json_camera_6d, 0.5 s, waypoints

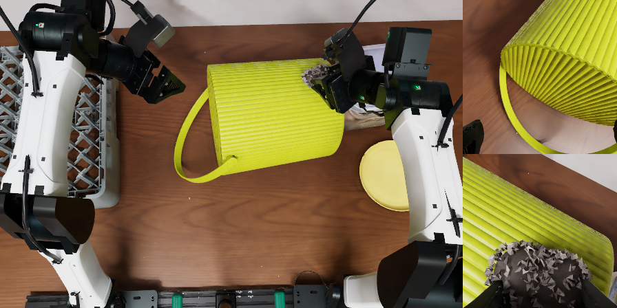R 184 -152 715, -49 -30 81, 77 -59 25, 44. L -124 -152 684, 62 4 78, 60 62 -51, 90. Camera 885, 0 -32 -95
{"right": {"position": [0.184, -0.152, 0.715], "rotation": [-0.403, -0.750, -0.524, 0.771, -0.587, 0.247], "gripper": 0.044}, "left": {"position": [-0.124, -0.152, 0.684], "rotation": [0.503, -0.787, -0.358, 0.598, 0.616, -0.513], "gripper": 0.090}}

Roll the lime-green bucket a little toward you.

{"right": {"position": [0.219, -0.144, 0.733], "rotation": [-0.376, -0.794, -0.478, 0.793, -0.543, 0.278], "gripper": 0.037}, "left": {"position": [-0.124, -0.152, 0.684], "rotation": [0.498, -0.791, -0.357, 0.602, 0.611, -0.514], "gripper": 0.091}}
